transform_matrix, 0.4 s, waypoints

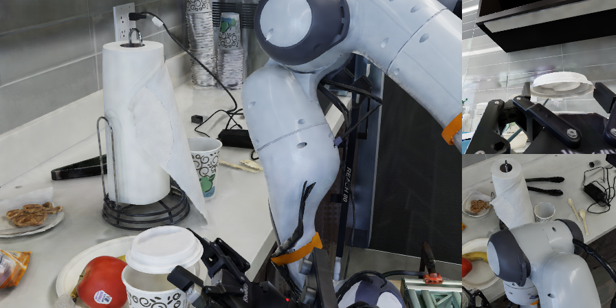R 431 88 147, 76 4 65, 5 -100 -1, 88. Camera 307 683 502, 9 -93 -36, -100 -10 0
matrix: -0.646 0.054 0.761 0.431 -0.039 -0.999 0.038 0.088 0.762 -0.006 0.648 0.147; gripper: 0.088

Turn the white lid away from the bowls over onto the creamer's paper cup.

matrix: -0.646 0.056 0.761 0.435 -0.038 -0.998 0.042 0.090 0.762 -0.002 0.647 0.132; gripper: 0.078
